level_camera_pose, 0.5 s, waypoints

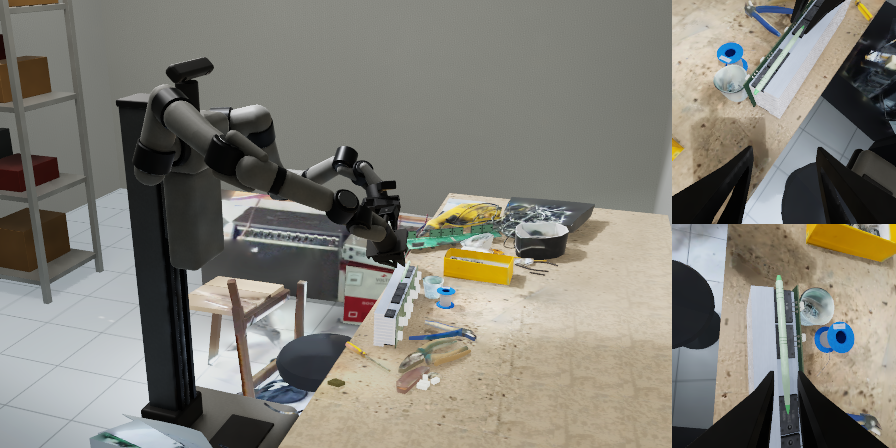R 157 711 1667, 41 79 45, 91 -30 -30, 18. L 135 690 1837, 19 67 -72, -97 -1 -26, 49. Camera 833, 0 34 94, 100 0 0
R539678667541579545591470470018 L534672709519567428403499474049

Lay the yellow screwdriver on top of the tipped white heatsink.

R529677649551578536564493423020 L534672709519567428403499474050
